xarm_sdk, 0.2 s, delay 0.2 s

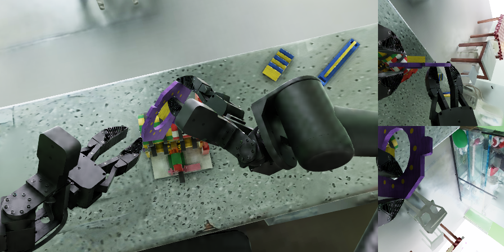R 441 -43 356, 75 43 -50, 65 -62 44, 32. L 348 67 380, 56 -61 -56, -71 -70 5, 28. Camera 148 -13 1018, 31 -5 -95, -17 -99 0
right.set_servo_cartesian([440.8, -43.1, 356.5, 138.3, -48.1, 79.7])
right.set_gripper_position(262)
left.set_servo_cartesian([347.9, 67.0, 380.2, 174.8, -55.7, -41.1])
left.set_gripper_position(227)

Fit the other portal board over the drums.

right.set_servo_cartesian([441.5, -42.8, 357.6, 138.3, -48.3, 79.6])
right.set_gripper_position(2)
left.set_servo_cartesian([355.3, 56.7, 371.3, 173.4, -55.6, -40.5])
left.set_gripper_position(223)
